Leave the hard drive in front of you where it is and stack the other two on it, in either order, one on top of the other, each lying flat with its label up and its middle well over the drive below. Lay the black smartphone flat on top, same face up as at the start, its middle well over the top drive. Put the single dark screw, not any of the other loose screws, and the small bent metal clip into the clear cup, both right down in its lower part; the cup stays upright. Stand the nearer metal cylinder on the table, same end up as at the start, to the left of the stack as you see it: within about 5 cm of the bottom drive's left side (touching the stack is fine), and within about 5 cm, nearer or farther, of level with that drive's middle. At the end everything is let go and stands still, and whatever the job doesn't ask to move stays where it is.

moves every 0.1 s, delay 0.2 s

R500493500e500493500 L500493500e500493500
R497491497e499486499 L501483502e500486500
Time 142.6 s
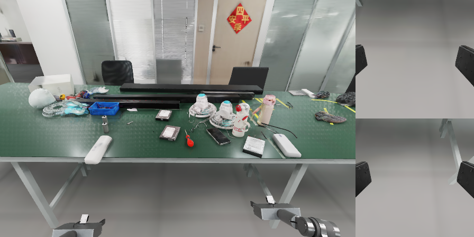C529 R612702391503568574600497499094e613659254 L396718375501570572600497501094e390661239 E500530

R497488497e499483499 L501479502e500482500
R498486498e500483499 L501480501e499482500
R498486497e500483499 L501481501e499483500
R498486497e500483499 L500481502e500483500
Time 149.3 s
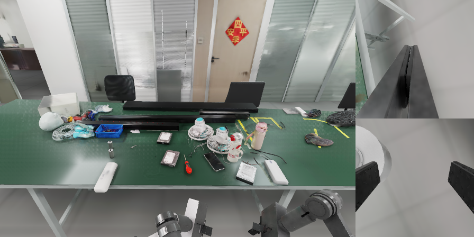C528 R575687337467593515540499592074e635653268 L537688351552579533471552420000e429648288 E500530

Le504503492
hold
hold
E500610
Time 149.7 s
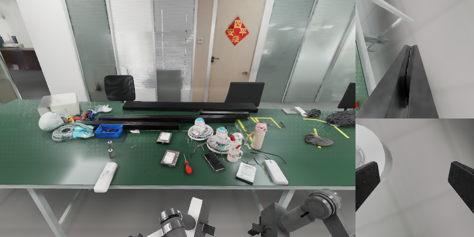C528 R574687337467593514539500592074e635653269 L538688351552579532468552421000e432647288 E500532

E500610
E500563
E500515
hold
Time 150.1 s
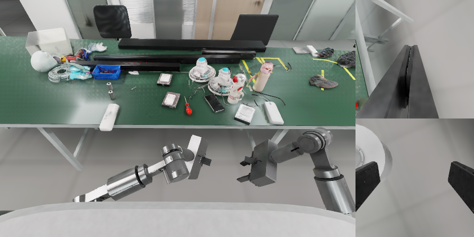C548 R577682332467593515540500592074e637647264 L541682346552579532468552421000e434642284 E500549

B505499500
B509497499
B514495498
B517494497
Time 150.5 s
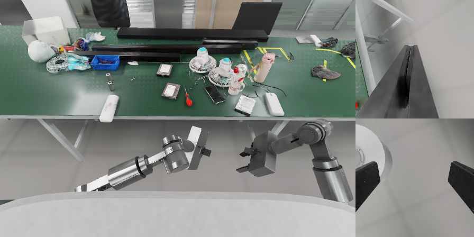C551 R577681332467593515540500592074e638647264 L541682346552579532468552421000e435641284 E500552

B518493497
B518493497
B518493497
B518493497
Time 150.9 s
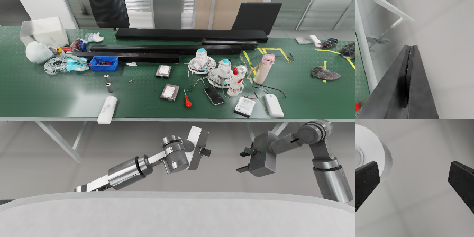C550 R573679336467593515540500592074e633645267 L537679350552579531468552421000e430639288 E500552

B518493497
B518493497
B518493496
B518493496
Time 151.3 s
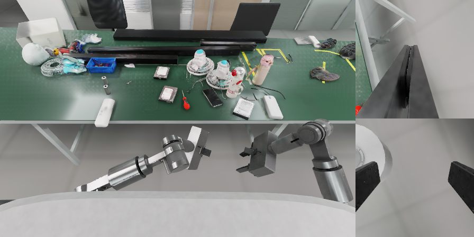C551 R576681334467593515540500592074e637646266 L541681348552579531468552421000e434641286 E500552

B518493497
B518493497
B518493497
B518493496
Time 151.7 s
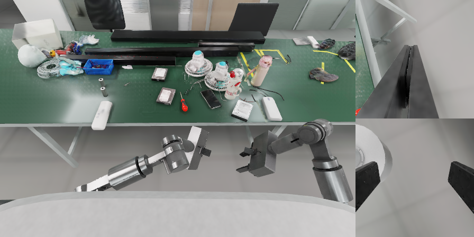C551 R575685335467593515541500591074e635650266 L540685349552579531467552421000e432645288 E500552

B517493496
B517493496
B517493497
B518493497
